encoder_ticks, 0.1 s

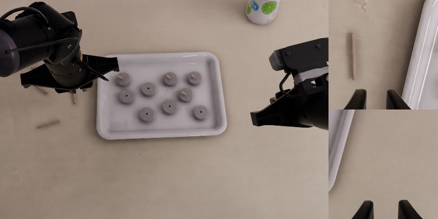R joints 20 81 -39 2 26 -2, 292 -202 136, 47 16 -87, 33 -94 0, 16. L joints -30 106 -68 11 49 -49, 340 160 70, 17 3 -99, 25 -97 1, 16. Camera 6 -1 696, 42 -1 -91, 4 -100 3
2272,2974,1605,2067,2343,2020,16,1705,3257,1271,2172,2610,1494,16

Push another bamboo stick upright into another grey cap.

2272,2974,1605,2067,2343,2020,17,1716,3262,1303,2185,2595,1456,17
